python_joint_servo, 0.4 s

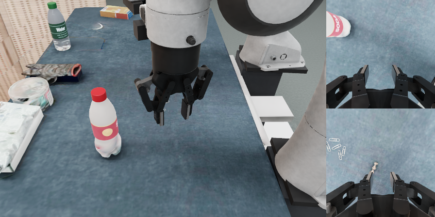R joints 22 -5 3 -156 -2 150 -47, 362 -87 111, 0 -2 -100, 47 -88 2, 33. L joints 0 -31 0 -172 0 142 20, 302 251 151, 0 0 -100, -91 -42 0, 43. Camera 298 615 468, 5 -76 -64, -100 -7 0
right.servo_j([0.379, -0.089, 0.056, -2.723, -0.032, 2.620, -0.816])
right.gripper.move(0.033)
left.servo_j([0.007, -0.536, -0.003, -3.006, -0.006, 2.474, 0.354])
left.gripper.move(0.043)

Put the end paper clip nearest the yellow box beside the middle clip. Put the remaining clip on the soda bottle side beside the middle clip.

right.servo_j([0.298, -0.268, -0.062, -2.784, -0.028, 2.517, -1.033])
right.gripper.move(0.043)
left.servo_j([0.002, -0.536, -0.001, -3.007, -0.006, 2.474, 0.354])
